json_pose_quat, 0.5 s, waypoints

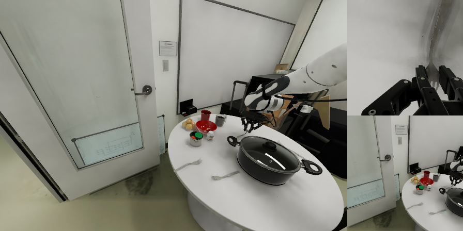R 672 -205 44, 2 -1 -100, 100 9 2, 24. Camera 410 657 537, 72 -51 -47, -57 -82 1
{"arm": {"position": [0.672, -0.205, 0.044], "rotation": [0.011, 0.676, 0.737, 0.003], "gripper": 0.024}}

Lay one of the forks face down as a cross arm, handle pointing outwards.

{"arm": {"position": [0.650, -0.221, 0.071], "rotation": [-0.001, 0.826, 0.564, 0.002], "gripper": 0.000}}
